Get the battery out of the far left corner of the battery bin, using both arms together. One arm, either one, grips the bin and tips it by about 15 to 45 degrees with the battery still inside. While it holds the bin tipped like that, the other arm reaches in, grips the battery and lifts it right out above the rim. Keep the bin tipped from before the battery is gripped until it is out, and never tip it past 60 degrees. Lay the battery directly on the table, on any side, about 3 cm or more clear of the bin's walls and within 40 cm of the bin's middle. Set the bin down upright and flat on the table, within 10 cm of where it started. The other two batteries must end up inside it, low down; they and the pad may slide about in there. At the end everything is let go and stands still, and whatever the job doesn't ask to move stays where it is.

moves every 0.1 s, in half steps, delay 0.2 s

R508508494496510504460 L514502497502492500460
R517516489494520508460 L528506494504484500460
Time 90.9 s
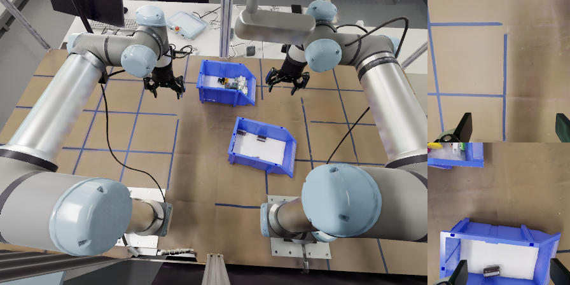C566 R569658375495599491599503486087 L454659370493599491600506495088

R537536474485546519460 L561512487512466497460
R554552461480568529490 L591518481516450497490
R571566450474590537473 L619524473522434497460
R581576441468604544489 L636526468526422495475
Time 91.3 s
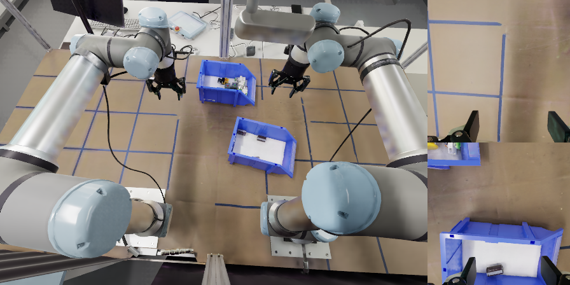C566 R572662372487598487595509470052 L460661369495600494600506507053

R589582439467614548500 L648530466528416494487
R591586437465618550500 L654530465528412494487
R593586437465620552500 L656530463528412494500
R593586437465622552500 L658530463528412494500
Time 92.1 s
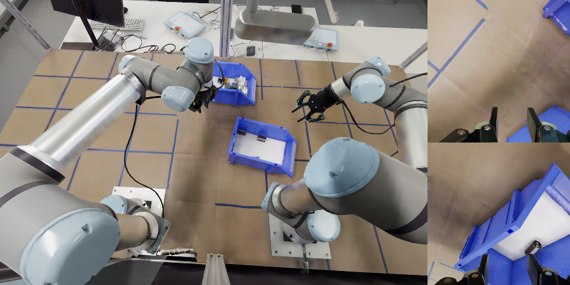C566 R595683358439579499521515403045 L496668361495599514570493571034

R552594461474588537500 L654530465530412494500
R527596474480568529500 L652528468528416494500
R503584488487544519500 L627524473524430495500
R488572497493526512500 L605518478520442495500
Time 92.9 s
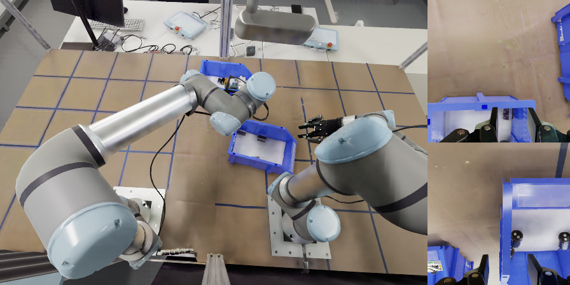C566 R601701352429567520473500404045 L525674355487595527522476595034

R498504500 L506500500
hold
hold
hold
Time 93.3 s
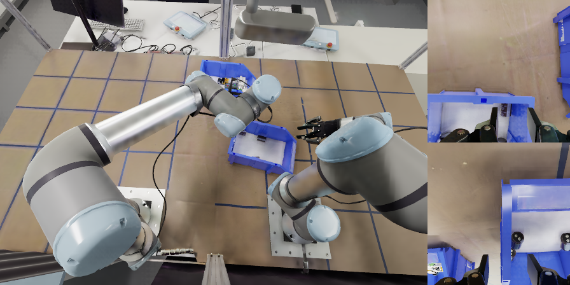C566 R600702352429567521472500404045 L526674354486595527520476595034

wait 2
R486516507
R475534511
R457548516
R445558519
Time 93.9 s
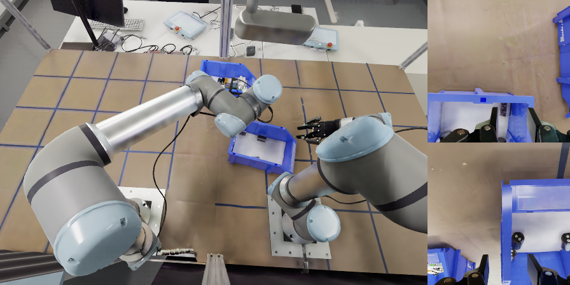C566 R599703353429567521472500404045 L526674354486595527520476595034

R443556517
R447550515
R459536510500498500460
R470526508500498500460
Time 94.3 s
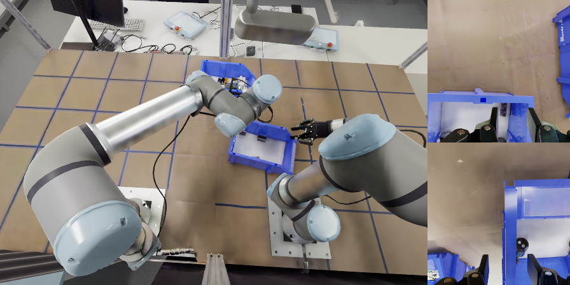C566 R594709355429567521472500404045 L526674354486595527520476595034

R482516503500498500460
R490508503
R494504500500500500470
R498502500500500498486
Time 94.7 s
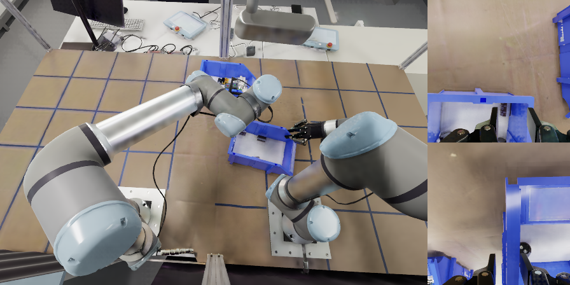C566 R590712356428567521472500404014 L526674354486595527520476595034

R494494500498500496486
R492488500498500492486
R486472501493500486490
R480456505491500480490
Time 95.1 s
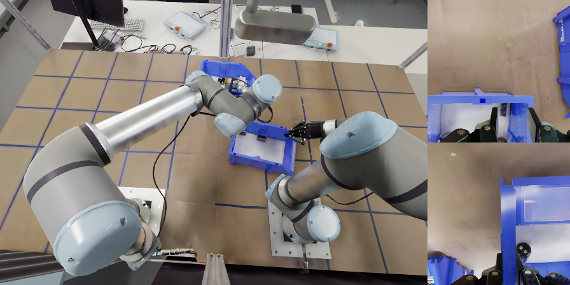C566 R590712356429568520472499404014 L526674354486595527520476595034

R474444507486502473490
R470434510484502469490
R466430510484504467490
R465428512484504465490
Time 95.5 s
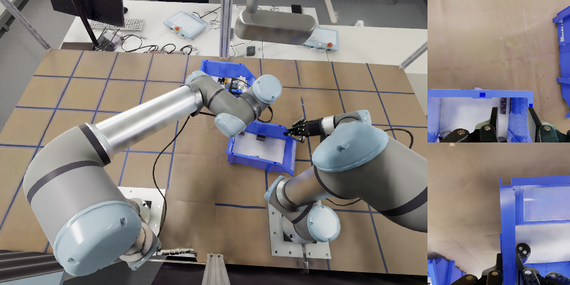C566 R587706356436575517471497404014 L526674354486595527520476595034

R463430512484504465490
R461432512484504465490
R467442512488504471490
R470452510491504476490
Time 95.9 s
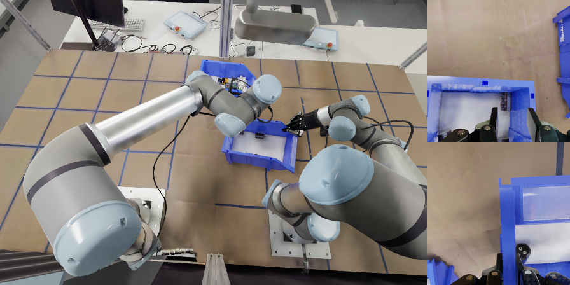C566 R583698357448585512469494405014 L526674354486595527520476595034

R480466507495502484490
R488478505497502490490
R494486504
R498490502
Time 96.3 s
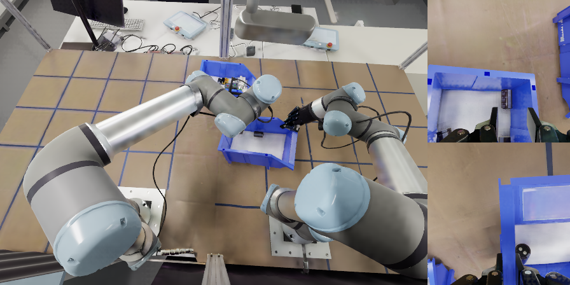C566 R580694358454589510467493406014 L526674354486595527520476595034

R498494502
R500494502
R500496502
hold
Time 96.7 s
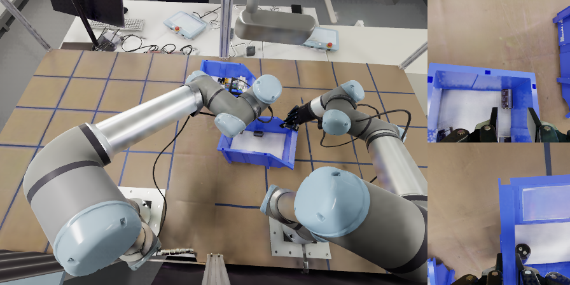C566 R579694358455589510467493406014 L526674354486595527520476595034

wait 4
L502516504504498498500
L504532506510496497500
L509572514520490495500
L511608517530486492500
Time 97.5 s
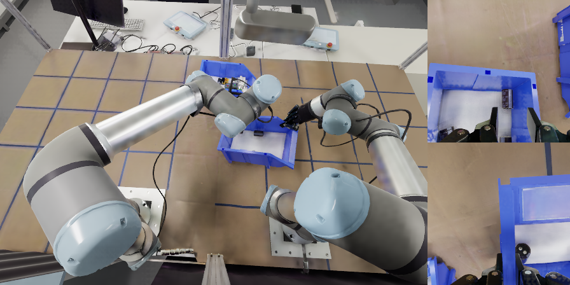C566 R580693359456589510467494406014 L526675355487595529519474595034

L515642523538482490500
L518664527543480488500
L518670527543480488500
L518670527541482488500
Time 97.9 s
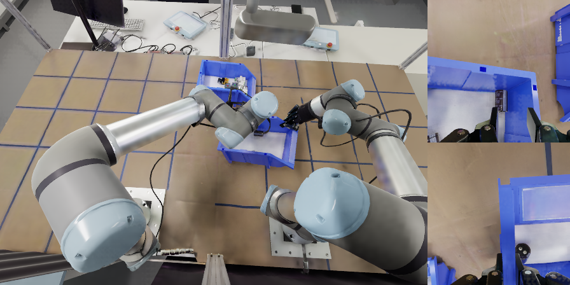C566 R580693359456589510467494406014 L528688357488591539513462592034

L515652523532486490500
L511634519524490493500
L509602514516494495500
L505578510508496498500
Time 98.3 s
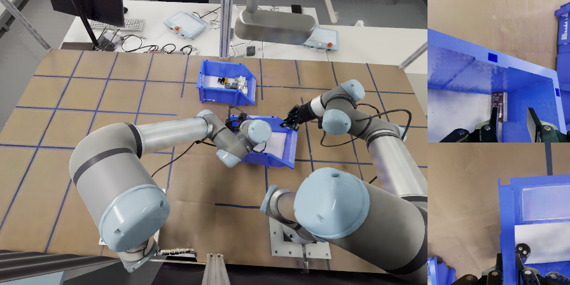C566 R580693359456589510467494406014 L530707361489584553505447585034

L502550506
L500532502
L500518500
L500510500
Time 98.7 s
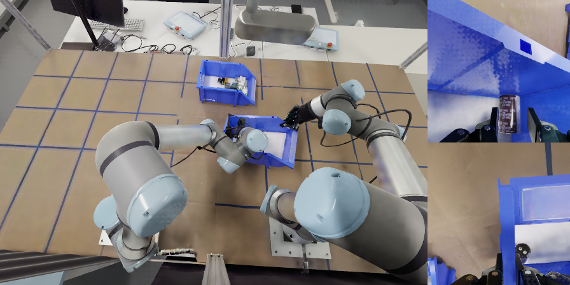C566 R580693359456589510467494406014 L531716362489582556503444583034

L500506500
L500504500
hold
hold
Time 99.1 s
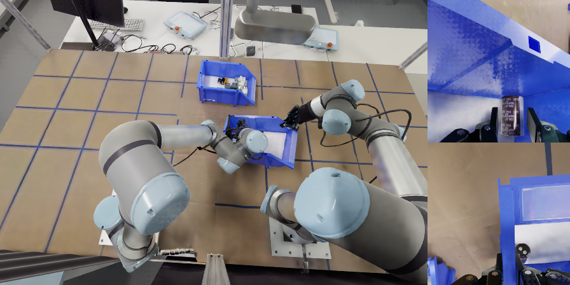C566 R580693359456589510467494406014 L531717362489582555503444583034

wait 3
L498508504
L498516508502498502500
L497522512
L497526516
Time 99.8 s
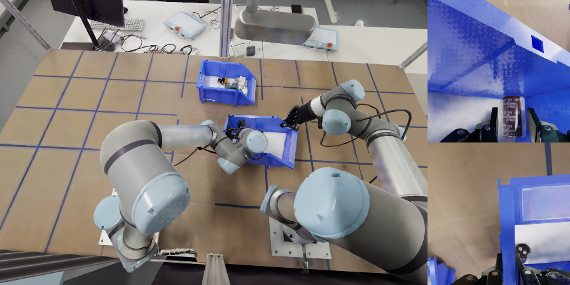C566 R580693359456589510467494406014 L531718362489582556503444583034

L497524516
L497520514
L497514510
L498510508
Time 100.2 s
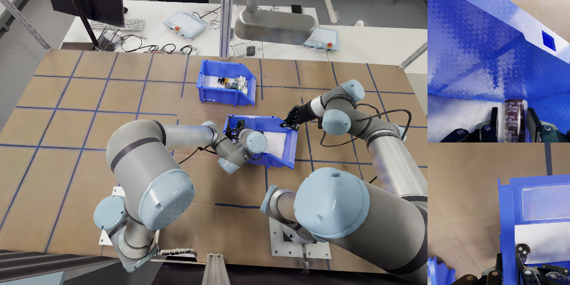C566 R580693359456589510467494406014 L531721364488582556502444583034

L498506504500500500466
L498504502500500500466
L498504500498500500466
hold
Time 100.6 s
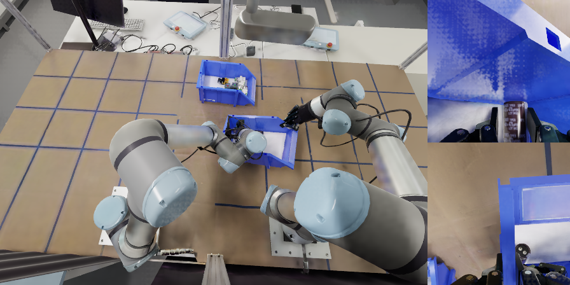C566 R580693359456589510467494406014 L531721365488582556502443582034

L498500492498502500475
L499494488498502500475
L501474480498502500475
L502456472
L500422466494502502490
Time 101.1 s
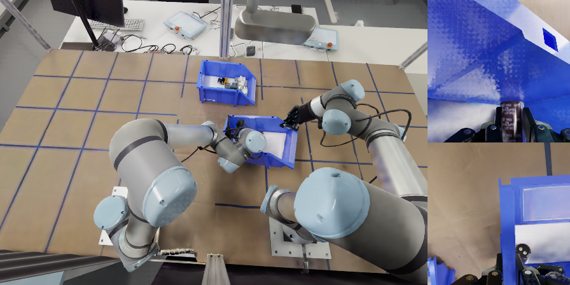C566 R580693358456589510467494406014 L530721364488582556502444582025

L496394466492502502490
L490360464482506505490
L486334465474510507490
L482316463464514510490
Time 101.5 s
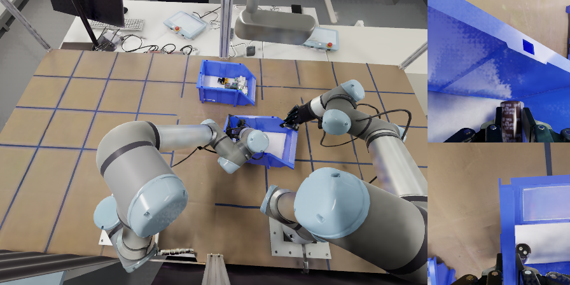C566 R580693358456589510467494406014 L530712361488583554504446584025

L478302463461516510490
L476300463457516512490
L476302461457516510490
L478332467462514510490
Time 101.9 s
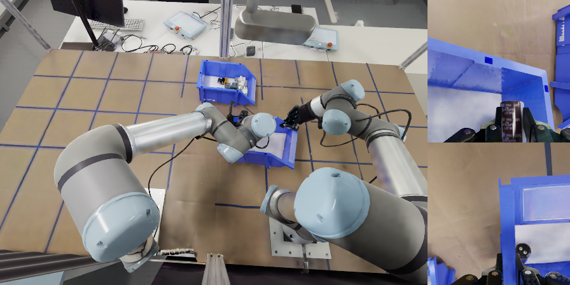C566 R580693359456589510467494406014 L528687356487591540512461591025

L480362471470510508490
L487406481480508505490
L491440488488504503490
L494466492494502500490
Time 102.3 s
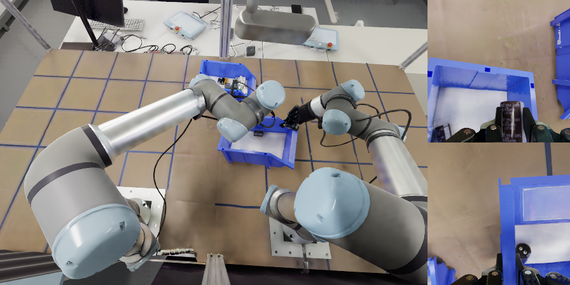C566 R580693359456589510467494406014 L527671353485594529517473595025

L496482496
L498490498
L498492498
L500494500
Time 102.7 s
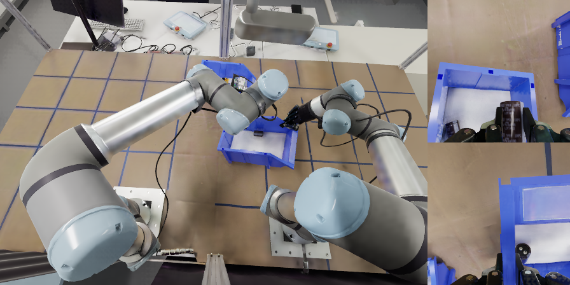C566 R580693359456589510467494406014 L526667352485595527518476595025

hold
hold
hold
hold
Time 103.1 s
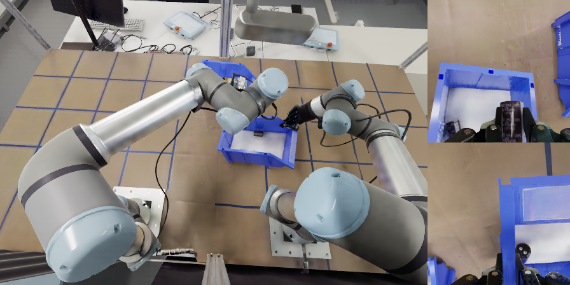C566 R580693359456589510467494406014 L526666352485595527518476595025

hold
R504506498502498504490 L486512507502508504490
R508512498502498506490 L473522514506514508490
R518526493507498516490 L438548529515532517490
R526540491509496522490 L408568541522548527490
R533554488514496529490 L381588555528562535490
R537564488516496533490 L363602562532572540490
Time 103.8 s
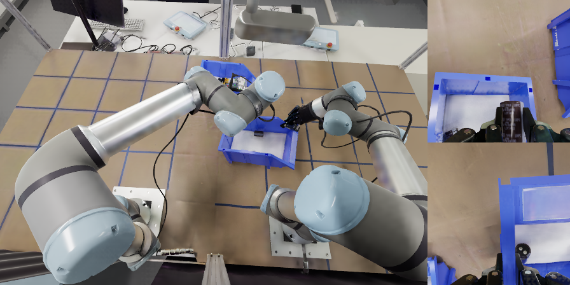C566 R582696358451586512468495405014 L520671355483593534531473591025

R537570488518496535490 L365618560530568538490
R535572488518496537490 L371632555528562537490
R532566490516496533490 L398652542522546527490
R526558491516498529490 L421670528515530519490
